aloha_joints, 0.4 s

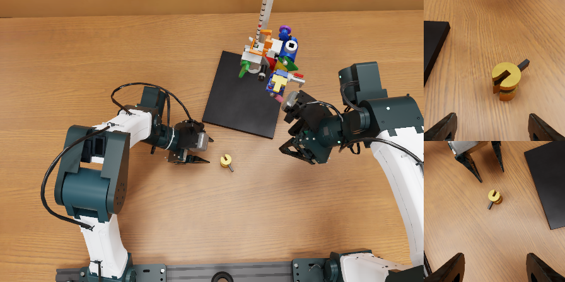R joints 6 82 73 -70 -35 -46, 269 -127 221, 12 59 -80, 83 -50 -25, 50. L joints -11 119 64 -34 58 92, 307 44 45, -15 -84 -53, -98 20 -4, 56. Camera 34 43 928, 32 -1 -95, -3 -100 0
[-0.194, 2.079, 1.111, -0.587, 1.005, 1.600, 0.60, 0.108, 1.439, 1.280, -1.214, -0.612, -0.798, 0.54]

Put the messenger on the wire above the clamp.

[-0.209, 2.083, 1.085, -0.587, 1.017, 1.583, 0.60, 0.095, 1.406, 1.288, -1.213, -0.635, -0.810, 0.54]
